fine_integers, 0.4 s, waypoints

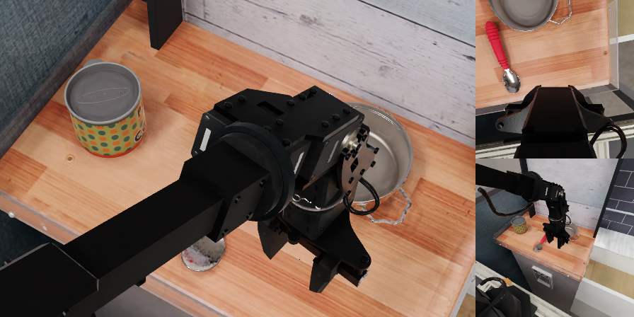R 243 -30 96, -2 -1 -100, -16 -99 1, 37. Camera 9 -121 624, 45 28 -85, 53 -85 0
24348,-3018,9620,31234,-2527,-361,3695

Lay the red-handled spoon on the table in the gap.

30204,6196,5077,31334,950,-246,3620
